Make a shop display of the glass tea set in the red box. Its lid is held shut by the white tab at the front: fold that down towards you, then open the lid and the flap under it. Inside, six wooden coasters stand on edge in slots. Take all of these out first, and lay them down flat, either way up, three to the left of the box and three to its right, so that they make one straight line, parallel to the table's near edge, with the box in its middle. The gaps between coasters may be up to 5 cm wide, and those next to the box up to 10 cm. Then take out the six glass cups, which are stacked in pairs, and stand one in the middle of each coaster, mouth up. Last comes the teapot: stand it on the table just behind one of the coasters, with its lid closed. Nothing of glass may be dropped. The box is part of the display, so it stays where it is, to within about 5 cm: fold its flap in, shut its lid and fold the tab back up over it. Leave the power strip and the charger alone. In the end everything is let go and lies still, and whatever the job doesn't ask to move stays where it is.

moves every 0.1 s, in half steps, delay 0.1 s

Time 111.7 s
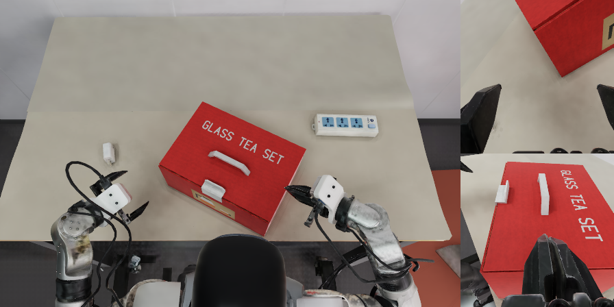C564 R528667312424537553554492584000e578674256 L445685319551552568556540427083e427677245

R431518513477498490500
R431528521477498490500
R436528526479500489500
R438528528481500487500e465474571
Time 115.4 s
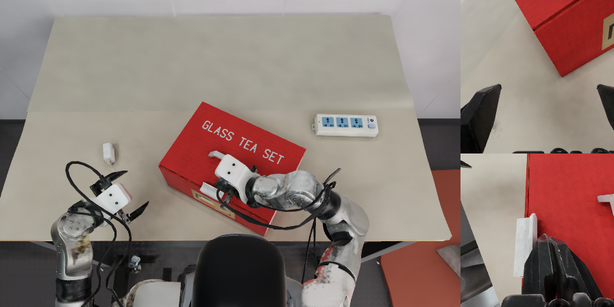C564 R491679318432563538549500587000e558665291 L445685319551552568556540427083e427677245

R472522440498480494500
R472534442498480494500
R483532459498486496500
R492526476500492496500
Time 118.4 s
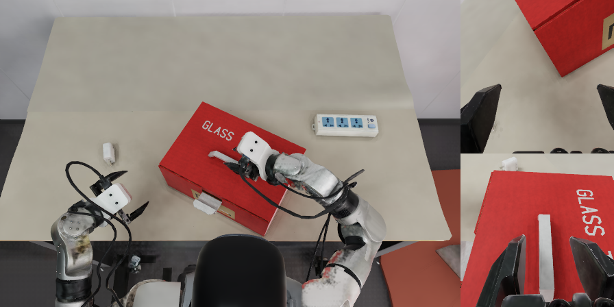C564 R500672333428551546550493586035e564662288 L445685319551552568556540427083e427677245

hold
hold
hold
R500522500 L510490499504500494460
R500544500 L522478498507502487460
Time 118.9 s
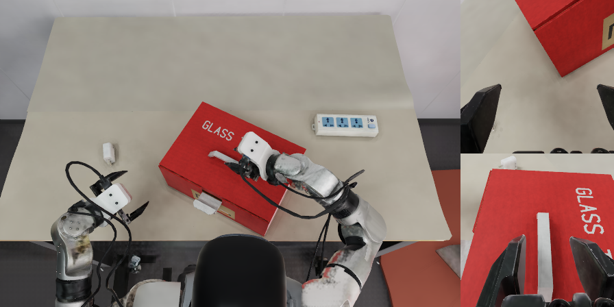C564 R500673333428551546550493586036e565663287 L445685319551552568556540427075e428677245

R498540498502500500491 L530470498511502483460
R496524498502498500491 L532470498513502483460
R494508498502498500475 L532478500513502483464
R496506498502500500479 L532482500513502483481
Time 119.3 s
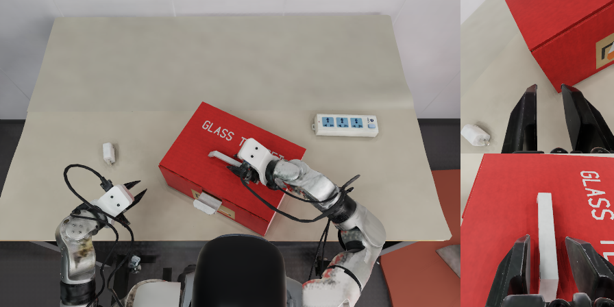C564 R500679333428552547551493586023e565666286 L450681319556543570559539429011e429679245

R498500500500500502491 L532486500513502483500
R498494498500500500495 L536488500511504483500
R500480502492500505495 L540488499513504483500
R502464506485500509500 L542488499513504483500
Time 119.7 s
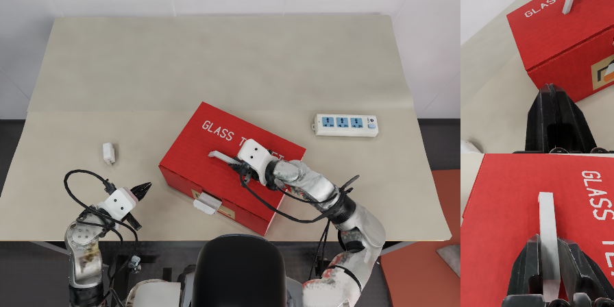C564 R500679333428552546551493586013e565665286 L456679319561530574564537432000e433684244

R507444516479500513490 L540490503513504483500
R509434521477500516490 L537490508513504483500
R510440523481500515490 L535492512513504481500
R507446522489502515490 L535494514511504483500
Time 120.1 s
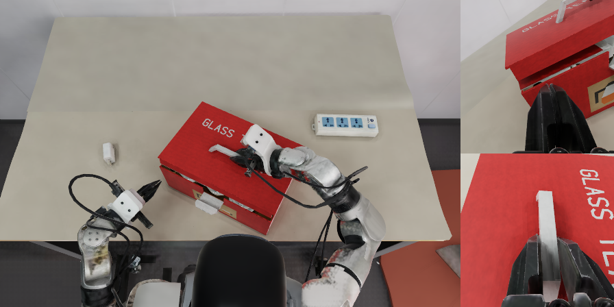C564 R502673335424554537550511586013e564661289 L462677321564517575567535435000e437688245

R503458518497502510490 L538498525507504489500
R501464516503502508490 L539502535
R501468514504502506525 L541506543
R501468514506502506525 L541510543
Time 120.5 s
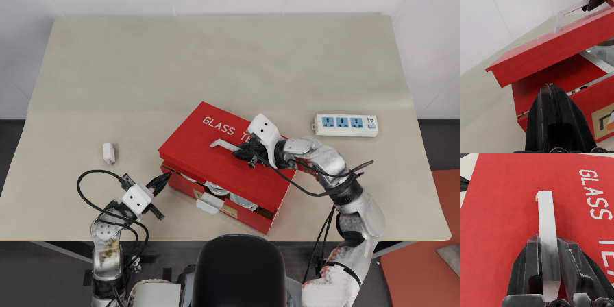C564 R503670336423553534549517585015e563658290 L467676325566510575568534435000e439690249

R506468506504502504518 L541512543
R510470499 L541512543
R529464484512500497500 L528506530
R544460469524498492500 L517502515
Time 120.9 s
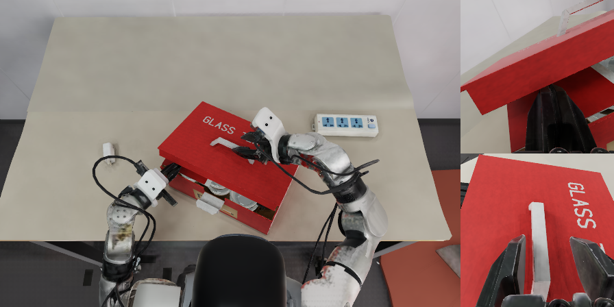C564 R505665338423552538552514585036e564656289 L473677333566511575568533435000e439691257

R555464460531498490500 L508498505
R551468458531496490500 L506494504500498502500
R553476460530494494500 L508492503
R558480464528494494500 L510488501
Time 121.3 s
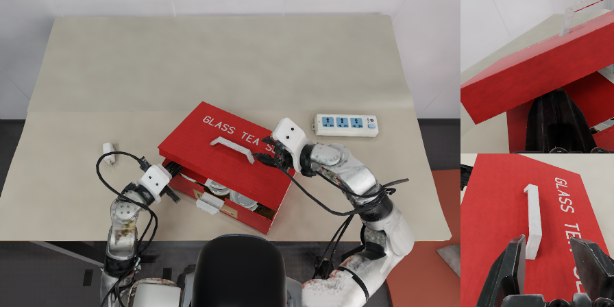C564 R518661331427550548552495585036e574654278 L474677335564512575569532435000e439691259

R562488470526496494505 L510488503
R562490474526496496505 L510488503
R562494476524496496505 L510488503
R562490476526496496500 L510488501504500500500
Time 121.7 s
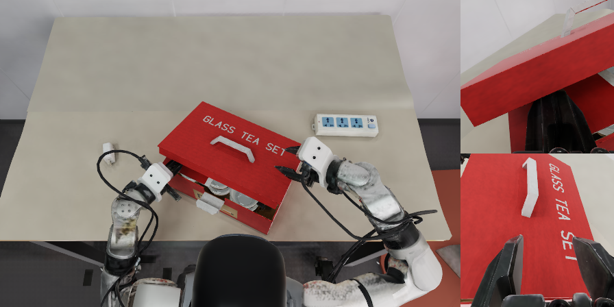C564 R529662326429548552551485584040e580654266 L474676335564513576569532436000e439691261

R555486480526496498500e512510441 L517462511506498500500
R549482485524496498500e507516453 L522436523506494498500
R547480489524498498500 L526426526506494498500
R534484496516500497500 L528436532502492498500
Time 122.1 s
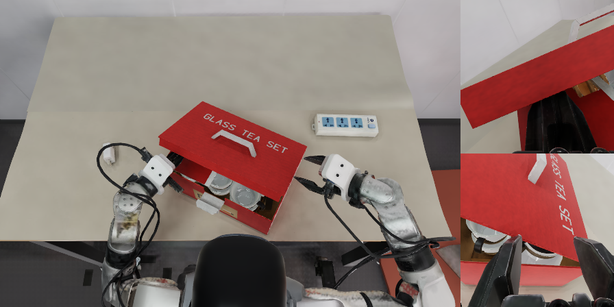C564 R539663321428543555549475584042e583656255 L477666339561508579573534440000e440688269

R516484501510500499500 L531442538500492498500
R504488504 L529448540500492500500
R482502507509494487500 L527460544496492500500
R459510513518488477500 L529466548494492502500
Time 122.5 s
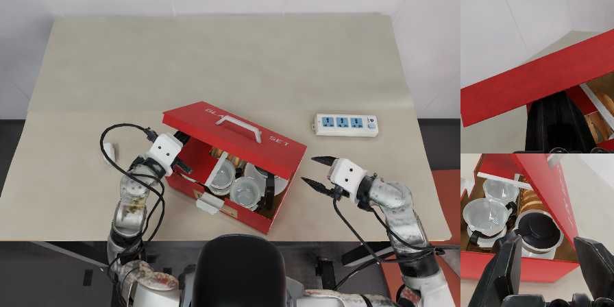C564 R540661321428541556547468583042e583656255 L481655346557506582576534445000e443682283

R439522512520482469500 L532470556494492502500
R433530513520482467500 L534476560494490504500
R433536513518482465518 L532482564496488504500
R435540513518484465518 L533484566496488506500
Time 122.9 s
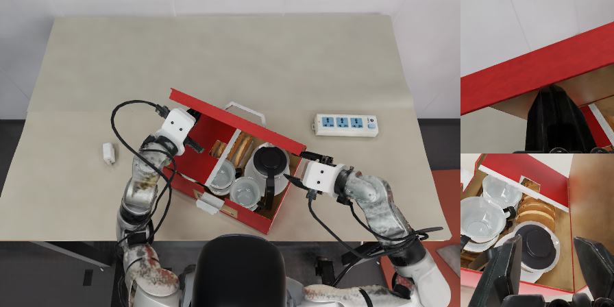C564 R527663323430546554528447580050e581656262 L487649356553509584578532447000e449675293

R439540514517484463510 L533488568498488506500
R441538514519486463500 L535488568500488504500
R443534514521486462500 L535494568500488504500
R445532514522488464500 L535494568500490506500
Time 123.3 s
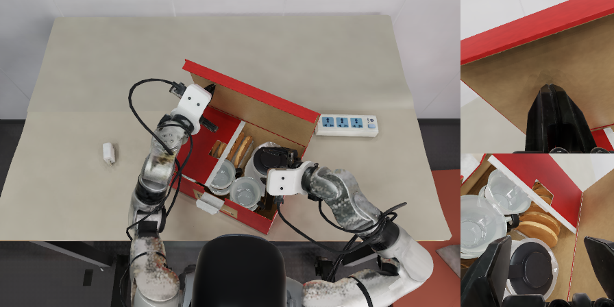C564 R516667325433552553508434575060e578656272 L492649366548512587581531451000e455670298

R445526516522488464500 L525494548502492506500
R441524516521488462500 L516494529504494506500
R439522516523488462500 L487492493498500506500
R439522516523490462500 L468488466494506506500
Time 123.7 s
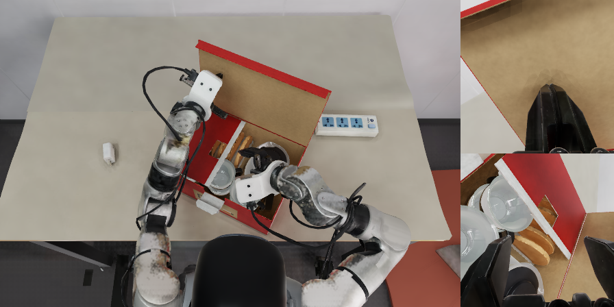C564 R503670326439558554485425564060e570655284 L494651374544515589583532454000e459667300

R447532520523490462500 L453490453488510505500
R455540523523492462500 L451496455486512503500
R479532521516498475500 L445500460486510503500
R497514516509502487500 L445502462486510503500
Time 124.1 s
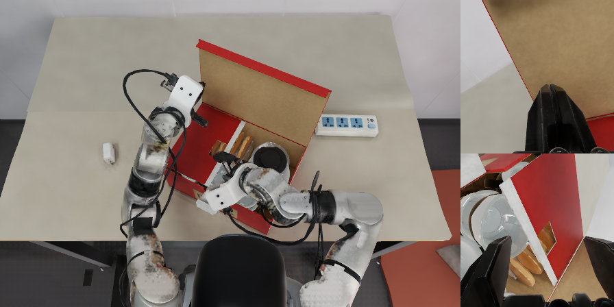C564 R492675327447563557463422551060e560651293 L484652368546524586580530449000e451666298

R505500512504504498500 L445502462488510501500
R501494508 L445502464488510501500
R500494506 L445502464490510501500
R500494506 L443500464490508501500
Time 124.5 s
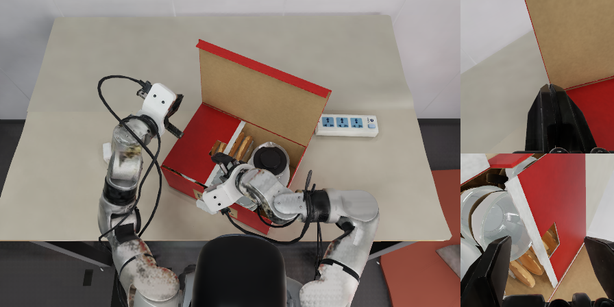C564 R492677328449564558460423550060e558651294 L470656361548534580578525442000e440664292

R498494506 L443500464492508501500
R498494504 L441500462492508501500
R500496502 L441500462494506500500
L441498464494506500500
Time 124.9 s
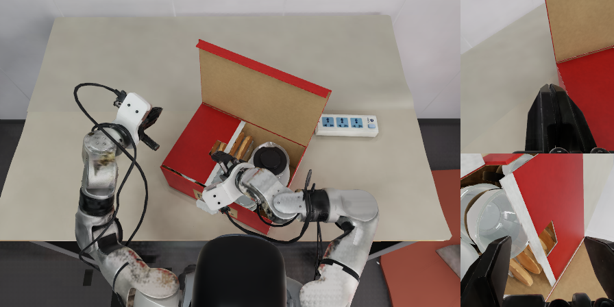C564 R492677329449563559461423549060e558651294 L460658355550540577576522439000e433663286

L441496464496504500520
L439496464496504500520
L439496462496502500513
L437494464496502500500
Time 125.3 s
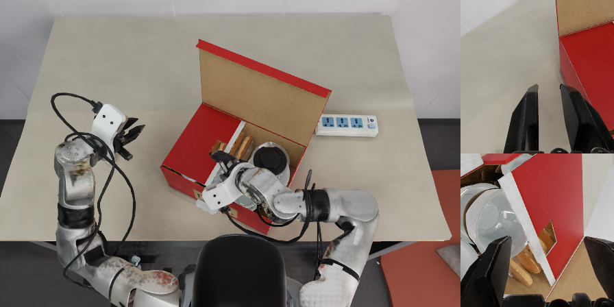C564 R492676329449563559461422549060e558651294 L447662347551546573575518436019e427661278

L460488477
L465488480500502498500
L463492481500500500500
L456496479498498502500
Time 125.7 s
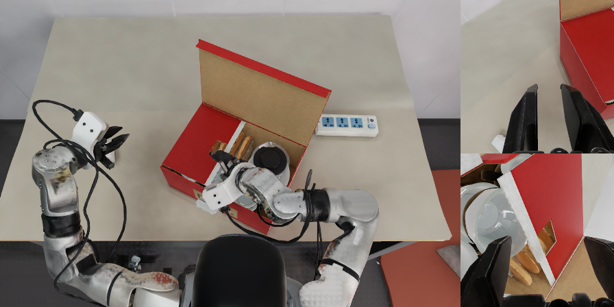C564 R492676329449563559461422549060e558651294 L440662342552549570575515435019e425660273

L473492486
L475490490
L475492490500498502500
L473494490
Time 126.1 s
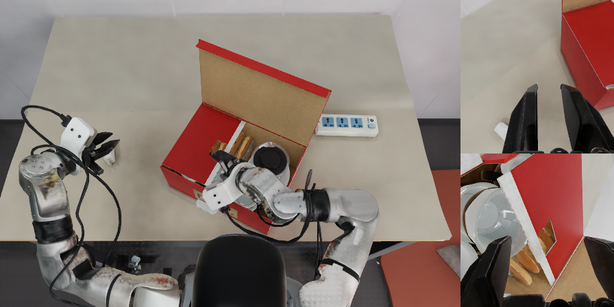C564 R492676329449563559461422549060e558651294 L436663340552549570574514435019e424659271

L477494492
L481494491
L481492491500498504500e495482486
L481492493e495478486
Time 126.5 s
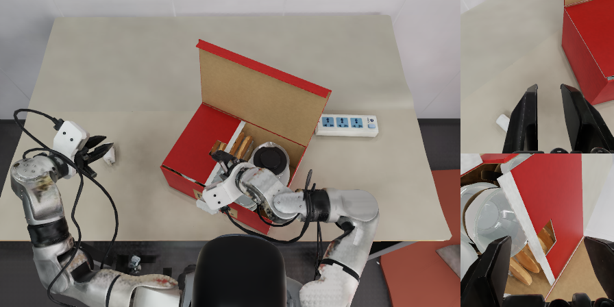C564 R492676329449563559461422549060e558651294 L432664338551550570575513435019e423659269

L486492495
L494494498
L496492498
L500490498
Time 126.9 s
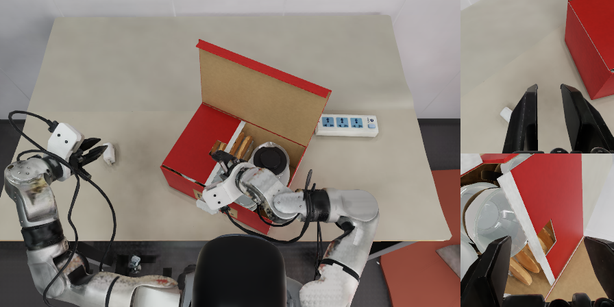C564 R492676329449563559461422549060e558651294 L430664337550551570575513436019e423657267

L500490500
L500490500
L500490500
L500490500
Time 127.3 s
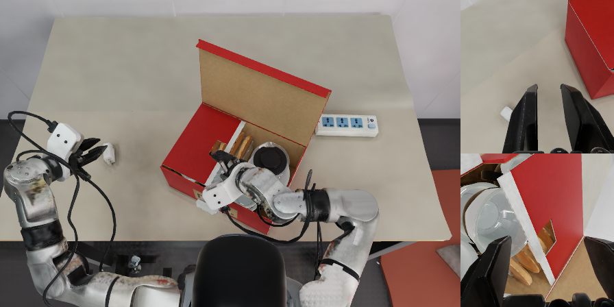C564 R492676329449563559461422549060e558651294 L430664337550551570575514436019e423657267

L500494500
L500496500
hold
hold
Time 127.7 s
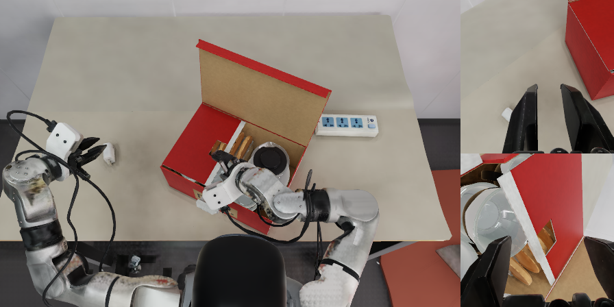C564 R492676329449563559461422549060e558651294 L430663337550551570575514436019e423657267

hold
R499520508500498498500
R497538514500496498500
R493538517
R487524511
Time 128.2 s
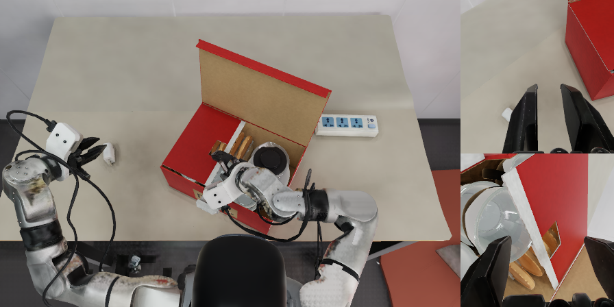C564 R492680331449563559460422549060e557652294 L430663337550551570575514436019e423657267

R473510518
R464506527
R473478522504500504500
R489452515511500507500
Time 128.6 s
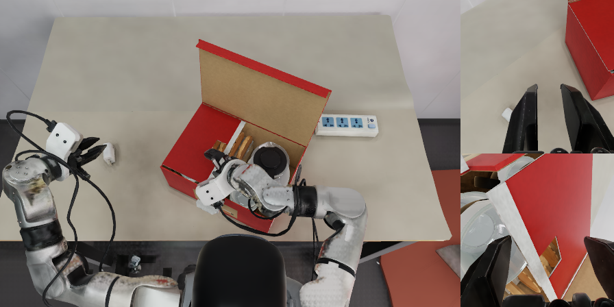C564 R487681334448563558460422549060e553653296 L430663337550551570575515436019e423657267

R481412511517500515500
R461386513523498520500
R439390518524496522500
R429406523520498523500
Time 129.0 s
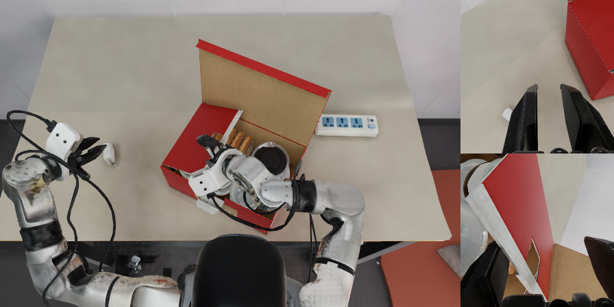C564 R483667336443552564467414539060e550650297 L430663337550551570575515436019e423657267

R428434529517498519495
R432450533517500517495
R434470533517500515494
R434480533517500515500
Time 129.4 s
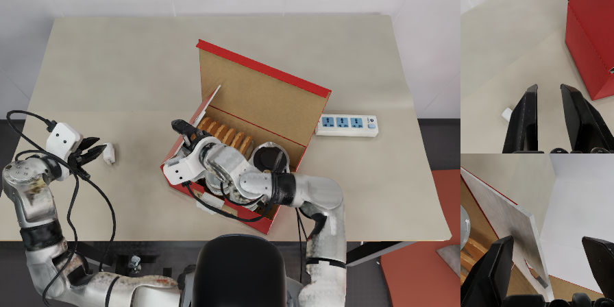C564 R468656341436536568478407529055e539648299 L430663337550551570575515436019e423657267

R434498533515500511494
R436512534513500507495
R446534530506498500490
R458548529500500494492
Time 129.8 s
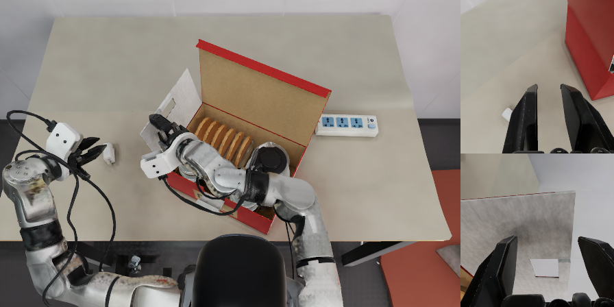C564 R456658346433528569483404523046e528651298 L430663337550551570575515436019e423657267

R471562522493500488486
R477570514491498485490
R490574507489498483484
R500580500487498483489
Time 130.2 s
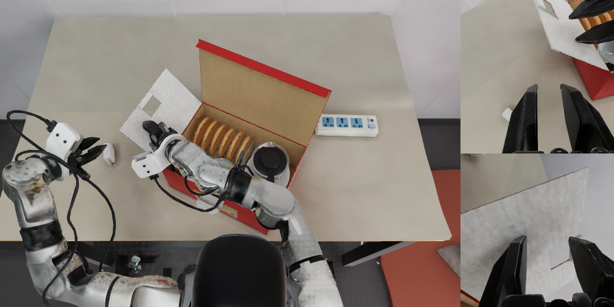C564 R451668348435535567478406527031e521653296 L430663337550551570575515436019e423657267

R506558494489498489492
R507536491493498492500
R525506484497498480500
R543488477496496466500
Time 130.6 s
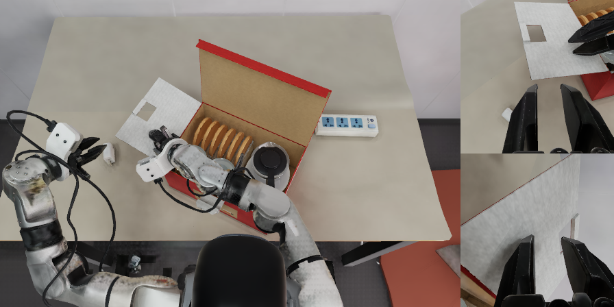C564 R453676349437543565472410533021e520655296 L430663337550551570575515436019e423657267

R559490480495496458500
R560502476491494457500
R565516481491496457500
R567518485491496459500
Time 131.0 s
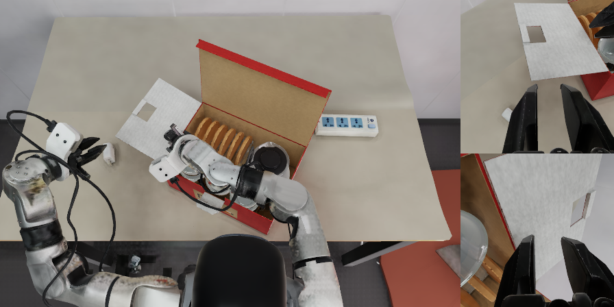C564 R466675347451560563449422535021e528649298 L430663337550551570575515436019e423657267

R565522487491496459500
R567522489491498457500
R568520491491500457500
R568518493489500457500e514486499
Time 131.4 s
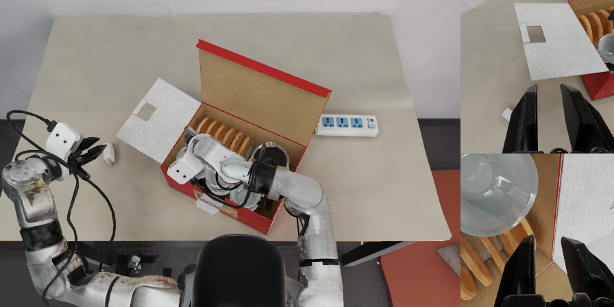C564 R478679346468574560431439539021e533645299 L430663337550551570575515436019e423657267

R566514495489502457500e508488499
R566508499491502457500
R573500505491506457500
R577500505491506459500
